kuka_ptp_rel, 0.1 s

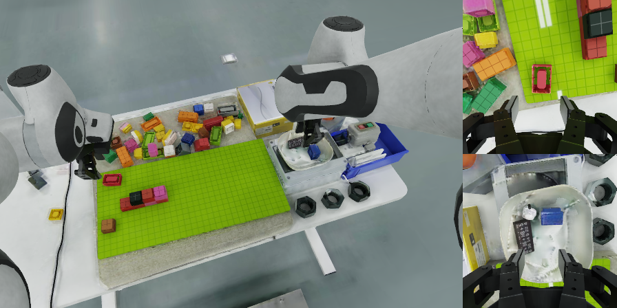R joints -7 13 0 -122 1 135 42, 570 -319 182, 2 1 -100, -100 8 -2, 40. L joints -5 26 3 -108 -1 138 55, 651 227 141, 7 1 -100, -98 21 -7, 49. Camera 150 0 809, 54 -15 -82, -27 -96 0

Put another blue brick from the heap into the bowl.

R: PTP_REL {A1 1.04, A2 0.93, A3 0.21, A4 1.26, A5 -0.09, A6 -0.19, A7 2.66}
L: PTP_REL {A1 0.50, A2 -1.13, A3 0.09, A4 -0.80, A5 -0.03, A6 -0.33, A7 0.64}
L: GRIP(49.6)
